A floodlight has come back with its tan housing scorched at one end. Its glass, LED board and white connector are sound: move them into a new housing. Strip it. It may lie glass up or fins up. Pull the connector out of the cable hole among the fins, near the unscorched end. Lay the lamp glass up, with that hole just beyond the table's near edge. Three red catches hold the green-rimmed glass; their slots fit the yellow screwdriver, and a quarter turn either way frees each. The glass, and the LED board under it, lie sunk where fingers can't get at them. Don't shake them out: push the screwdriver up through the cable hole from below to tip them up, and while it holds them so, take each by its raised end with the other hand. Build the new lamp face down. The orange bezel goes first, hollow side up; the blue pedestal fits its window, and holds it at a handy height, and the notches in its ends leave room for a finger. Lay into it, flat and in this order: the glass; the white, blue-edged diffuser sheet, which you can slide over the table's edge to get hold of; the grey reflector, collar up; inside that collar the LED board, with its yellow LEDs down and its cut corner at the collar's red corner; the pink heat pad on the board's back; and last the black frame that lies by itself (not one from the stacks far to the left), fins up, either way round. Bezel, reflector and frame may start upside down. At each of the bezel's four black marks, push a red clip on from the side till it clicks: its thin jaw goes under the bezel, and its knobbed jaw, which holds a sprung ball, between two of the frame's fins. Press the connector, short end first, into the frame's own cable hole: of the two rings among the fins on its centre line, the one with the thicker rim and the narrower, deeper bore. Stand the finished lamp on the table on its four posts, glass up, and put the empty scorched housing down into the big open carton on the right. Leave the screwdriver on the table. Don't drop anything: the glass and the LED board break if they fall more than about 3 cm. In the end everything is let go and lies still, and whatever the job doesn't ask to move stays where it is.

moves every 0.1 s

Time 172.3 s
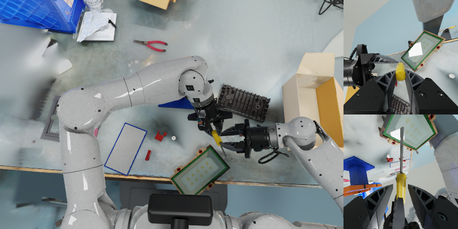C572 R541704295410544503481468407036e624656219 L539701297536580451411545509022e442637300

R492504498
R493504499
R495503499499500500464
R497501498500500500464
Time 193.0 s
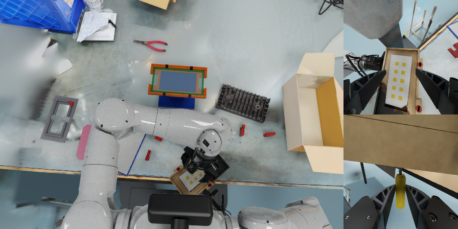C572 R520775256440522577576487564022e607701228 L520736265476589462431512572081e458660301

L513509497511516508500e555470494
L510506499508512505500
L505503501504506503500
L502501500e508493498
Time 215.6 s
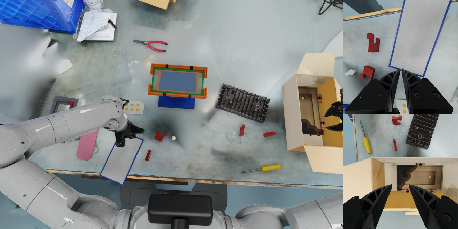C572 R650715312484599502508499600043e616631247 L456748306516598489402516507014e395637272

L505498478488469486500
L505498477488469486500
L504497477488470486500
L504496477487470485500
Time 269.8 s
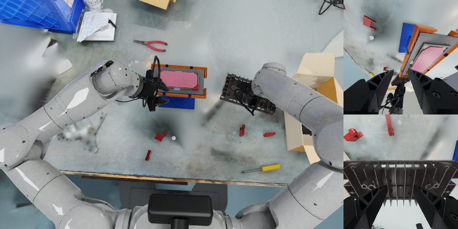C572 R583722348510596525406501533054e589613269 L495706336561578514487493599044e395653276

R481433506503496499490e502477477 L487533456489472489500
R469435508503496500490 L487538459489469495500
R454445508502495500490 L488544458489470501500
R447453510502494500490 L487549458489470505500
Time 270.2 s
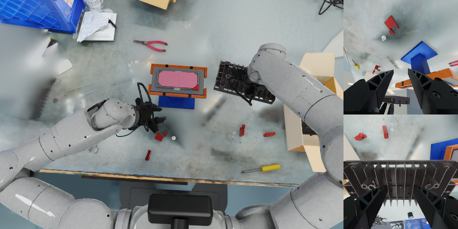C572 R569700351508596527404501527054e584605264 L490720322555578530446506584044e386661262

R439466509501493500490 L487554458490470509500
R435473510501493500490 L486559457490470511500
R432489508500493500490e470502517 L488557459491473512500
R431500507500494500490e470509522 L490552461491478512500
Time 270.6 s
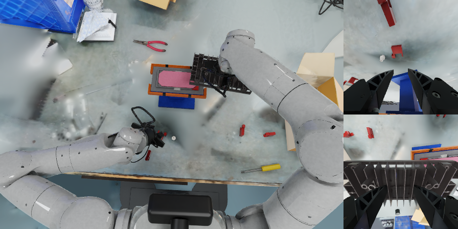C572 R547691354506596528402501520054e573602268 L484738313532586540418503557044e388667263

R431513506499494501490 L497536470493487507500
R432518506499494501490 L500523482496492504500
R440523505499495500490 L500511491498496502500
R446524505499496500490 L501504495
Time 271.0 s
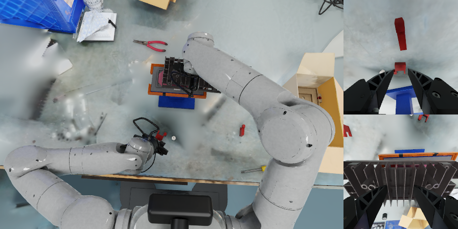C572 R518700358503597526401500512054e558609278 L482749304519590538411500545044e392674268

R459521504
R468517503500498500490
R482515502e492515510
R490515502e498513509
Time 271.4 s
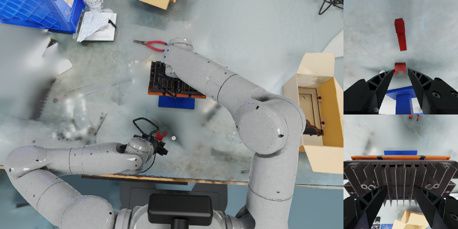C572 R507708358502597526400500509054e550615283 L482749304519591538411500545044e392674268

R497508501
R500501502
R500498502
R500498502
R500498502
R500498502
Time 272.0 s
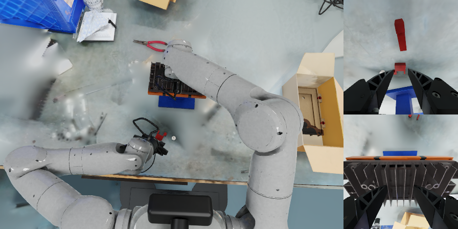C572 R506709359502597525400500509054e550616284 L482749304519590538411500545044e392674267

R500498501
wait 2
R500500500
R500502500
R500503500
R501504499
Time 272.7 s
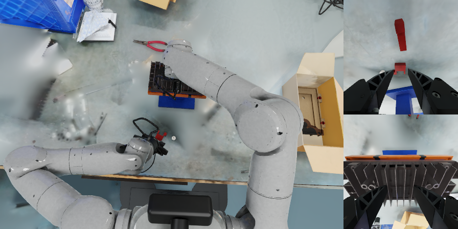C572 R506709359502596526400499509054e550616284 L482749304519590538411500545044e392674267

R501505499
R501505499
R501505499
R501505499
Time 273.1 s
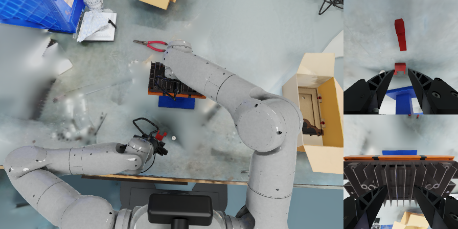C572 R506710359502596526400499509054e550617284 L482749304519590538411500545044e392674267

R501505499
R501505499
R501504499499500499514
R501504499499500499506
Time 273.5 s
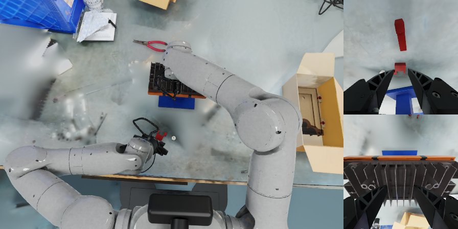C572 R506711359502597526400500509058e550617284 L482749304519590538411500545044e392674267

R501503499
R501504498
R501503498
R501502498
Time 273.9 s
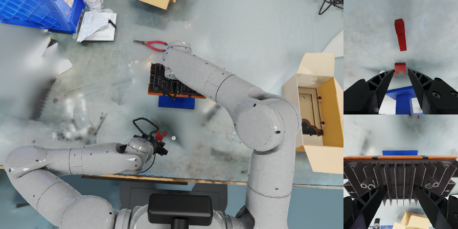C572 R506711359502597526400500509060e550617285 L482749304519590538411500545044e392674267

hold
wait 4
R500491498 L502506503
R499483496 L503513506
R499477496 L504516506
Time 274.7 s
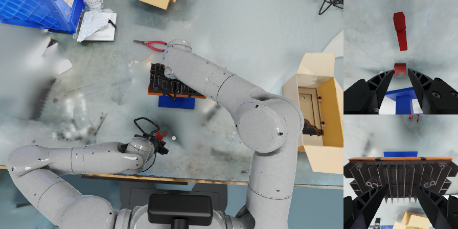C572 R507709358503597525400501510060e550616284 L483751305519590538411500545044e393675268

R498477495 L504515505
R499485497 L503511504
R499494500 L502509503
L502507503
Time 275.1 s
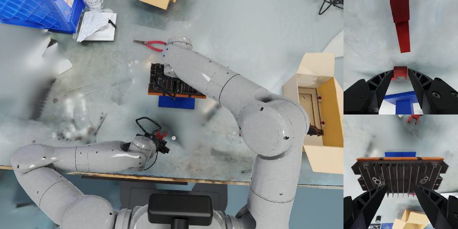C572 R506703357503597525400500510060e551613282 L484756307519590538411500545044e395677269

L502507503
L501504502500500500460
L501502500500500500460
L501501500500500500469
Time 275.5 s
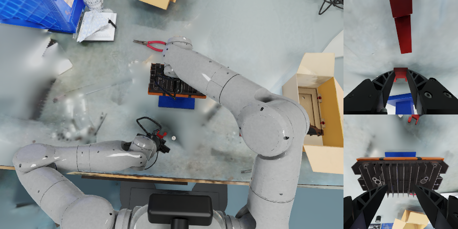C572 R506703357503597525400500509060e551613282 L484757308519590538411500545032e396678270

L500501500500500501469
L500500500500500501469
hold
hold
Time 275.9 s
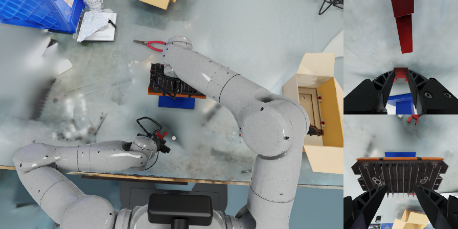C572 R506703357503597525400500509060e552613281 L484757308519590538411499545032e396678270

hold
hold
R508497497500504502464 L500494500
R515494493500508504464 L500488500
R529489488499515508476 L501475503500500497490
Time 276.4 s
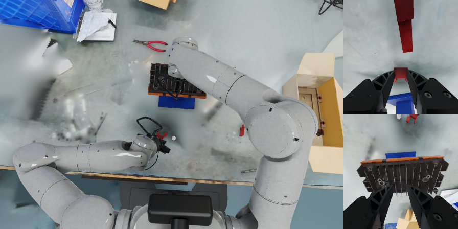C572 R510702355500597525402496518027e556610279 L484755307519591537411501545032e395676270

R539488484498521510494 L500466505500500495490
R550488480496526511500 L501470511499498489490
R554491476495529512500 L502477514497496484490
R554498475493530513500e558500477 L499480519495494478490
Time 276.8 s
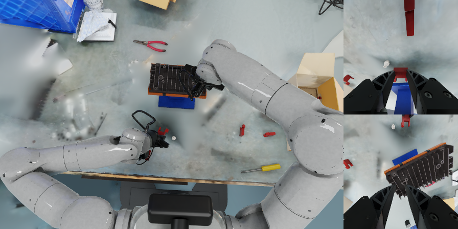C572 R526697347494597523414483548024e572605272 L487745308532589533411516543032e390671266

R551504473490530513500e556508479 L499479522495493473490e480487464
R546512472488531513500 L496479524494492471490e484490466
R544516473488531511500 L497481520492492470490
R541523473487530510500 L496481522492492470490
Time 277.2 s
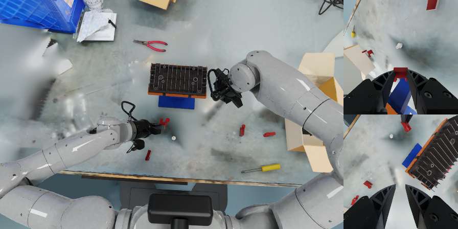C572 R545701336484598514447480582024e591609263 L489736316565571528424557532032e384666254

R538526473487530509500 L497480522492492470490
R535530473487531508500 L498481522492492470490
R532531474487531508500 L500481521493493470490
R530533475488532507500e531526484 L501482520493493470490
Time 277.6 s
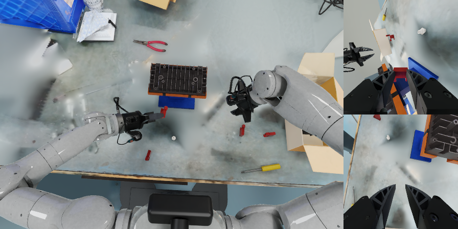C572 R560714325475597505496494600024e604617256 L490725326589535529460590515032e383668252

R529534475489532506500e530529482 L502482519492493470490
R525535475490532506500 L502486516493495474490
R525534476491533504500 L502489513494496478490e509523504
R523533477494534503500 L502492509495497485490e507520501
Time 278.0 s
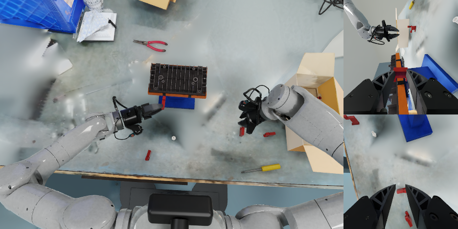C572 R571727316472596507543506590024e615629247 L491718332594506533492600503032e386675255

R520531478496534503500 L502495505496498489490
R516528480499533503500 L502498502498499494490
R514527482502533502500
R508524484506533502500
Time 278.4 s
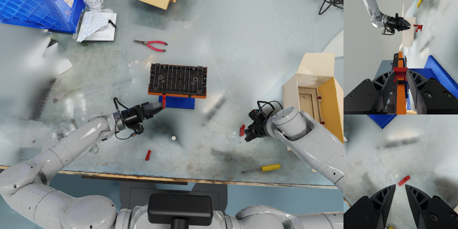C572 R580739309479595522580504559024e623648229 L492718333594501534500600499032e387678255

R503522486509532502500 L500498500
R493517490513531504500e488577442 L500498500
R496515492515530502500e481555448
R493512493517528503500
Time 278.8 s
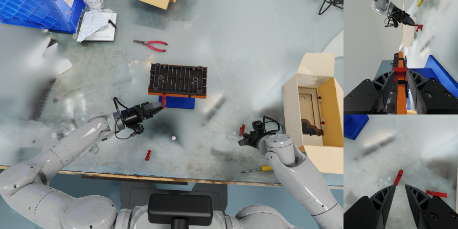C572 R581745307492589545597497524024e620675209 L492718333594500534500600500032e387678255

R489510494518526504500
R488508495516522504500e482520472
R488508495514518504500e486514482
R492507495510512502500
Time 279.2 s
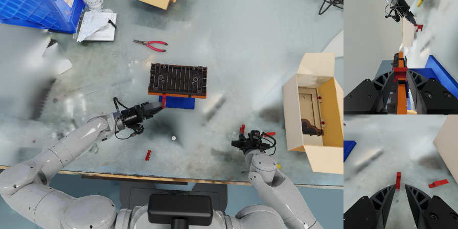C572 R579747307509574567599498489024e611686197 L492717333594500534500600500032e387678255

R492507495506508502500
R495503498502504501500
R496501499
R498499500
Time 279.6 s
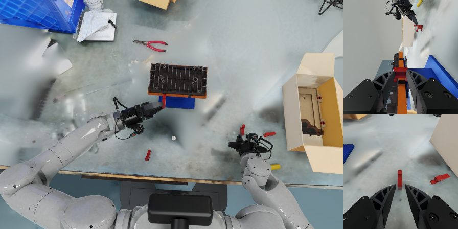C572 R578748306513571569598500482024e608690194 L492717333594500534500600500032e387678255

R498500499
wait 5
L499500504
L499500507
L500500509
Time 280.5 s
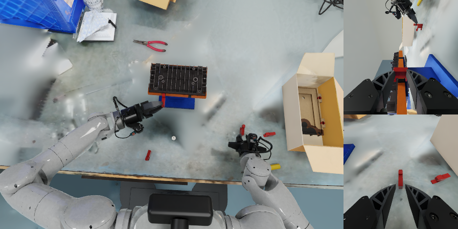C572 R577748306513571569598500482024e608690194 L491718335594500535500600500032e388678256

L501499508
L501499508
L501499508
L501500508
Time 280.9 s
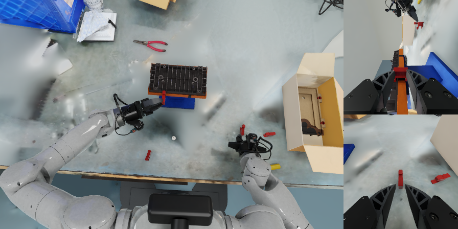C572 R577748306513571569598500482024e608690194 L492717337594500534500600500032e389679257

L501500508
L501500508
L500500507
L500500506
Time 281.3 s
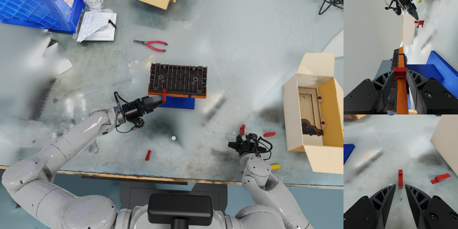C572 R577748306513571569598500482024e608690194 L492717339594500534500600500032e390680258

L500500505
L501500504
L501500504
L500500504
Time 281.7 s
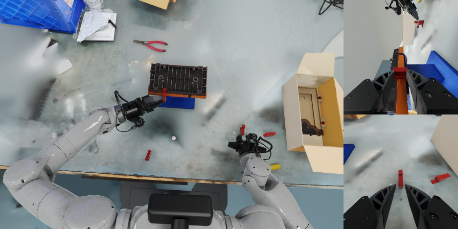C572 R577748306513571569598500482024e608690194 L492717340594500534500600499032e390681259

L500499504
L499499504
L499500504
L499500504
L499499504
L499499504
L499500504
L499500504
L499499504
L499499503
L499500503
L499500504
L500500502
L500500501
L500500501500500500514
L499500501500500500508
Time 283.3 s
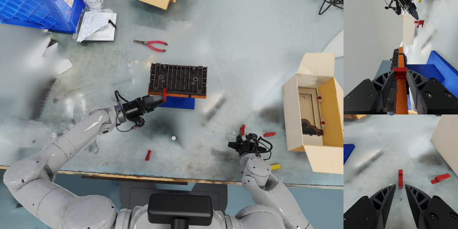C572 R577748306513571569598500482024e608690194 L492718340594500534500600500036e390681259

L499500501500500500507
hold
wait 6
R501505505 L493500497
R502511509 L486500494
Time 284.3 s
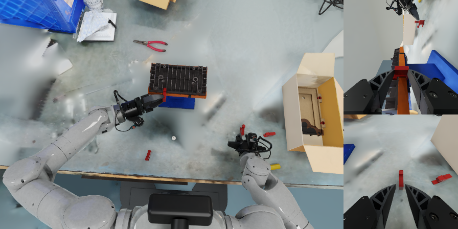C572 R577749307512571569598500482024e608690195 L491717340594499534501600500040e390680259

R503513511 L473502489
R503512510 L466503485
R502509508 L459504483
R502507506 L457504482
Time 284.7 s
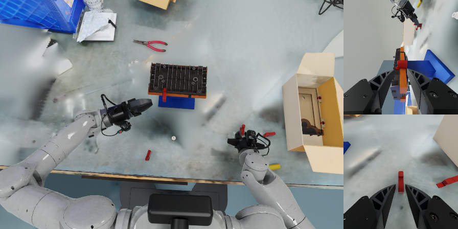C572 R578753310512571569598500482024e608693198 L479716336594499534501600500040e386675253

R501506506 L455504482
R502506505 L455505482
R501504503500500500476 L455505482
R501502501500500500476 L455505482
